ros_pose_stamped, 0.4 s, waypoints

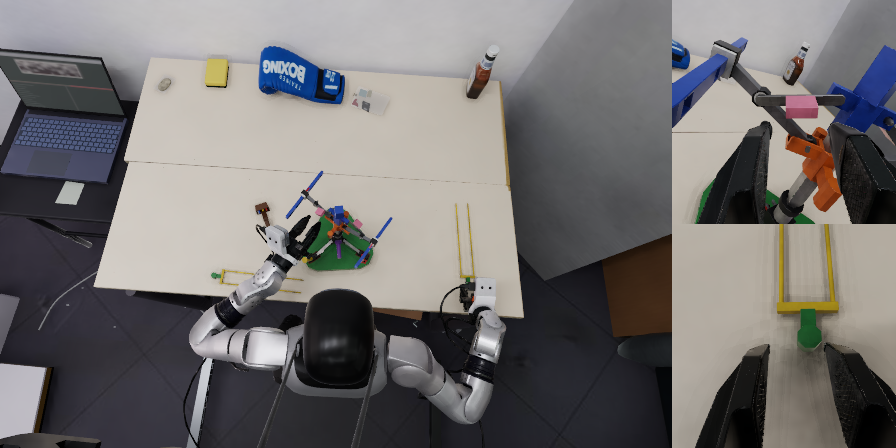R 193 -354 30, 70 3 -71, 3 -100 -2, 31. L 295 77 211, 85 -52 2, -48 -76 44, 32. Camera -13 14 1079, 33 1 -94, 6 -100 1
right_pose: {position: {x: 0.1927, y: -0.3538, z: 0.0298}, orientation: {x: -0.926, y: -0.010, z: -0.378, w: 0.014}}
right_gripper: {position: 0.0314}
left_pose: {position: {x: 0.2947, y: 0.0772, z: 0.2107}, orientation: {x: 0.699, y: -0.034, z: 0.626, w: 0.344}}
left_gripper: {position: 0.0323}

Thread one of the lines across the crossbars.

right_pose: {position: {x: 0.2062, y: -0.3599, z: 0.0105}, orientation: {x: -0.928, y: -0.011, z: -0.372, w: 0.000}}
right_gripper: {position: 0.0000}
left_gripper: {position: 0.0325}
